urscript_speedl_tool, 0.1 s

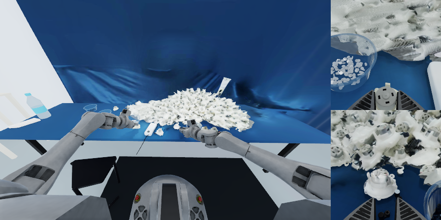R 145 560 620, -30 53 80, 94 0 35, 26. L -260 526 642, 16 67 72, 98 0 -22, 28. Base. Camera 589, 0 51 86, 100 0 0

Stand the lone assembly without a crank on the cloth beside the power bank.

speedl(in_tool([-0.020, -0.016, 0.013, 0.06, 0.01, -0.05]), a=5) # right
rq_move(198) # right
speedl(in_tool([-0.023, -0.003, 0.017, 0.10, 0.01, 0.03]), a=5) # left
rq_move(255) # left
set_base([0.000, 0.000, 0.00])
